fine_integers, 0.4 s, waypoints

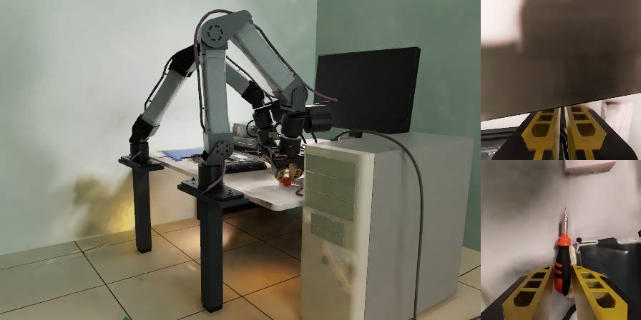R 228 -258 20, 14 28 -95, 92 -39 2, 23. L 354 -71 13, 31 -8 -95, -24 -97 0, 5. Camera -510 -1056 278, 58 79 -19, 81 -59 0
22799,-25823,2048,-24636,-16326,-4082,2308,35415,-7141,1314,30361,-3732,4933,547

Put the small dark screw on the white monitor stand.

22607,-25813,3501,-24640,-16302,-3913,893,35167,-6652,2444,30498,-3643,4730,0
